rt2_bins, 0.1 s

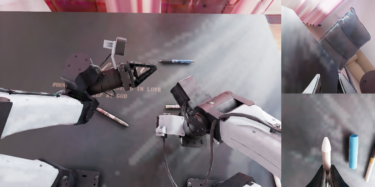R 169 -131 32, 6 3 -100, 100 2 6, 7. L 311 -9 178, 37 -93 -1, -61 -25 75, 22. Camera 59 -11 557, 41 6 -91, 7 -100 -3

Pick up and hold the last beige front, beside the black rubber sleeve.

0 133 129 135 133 115 132 255 128 128 128 128 128 128 197
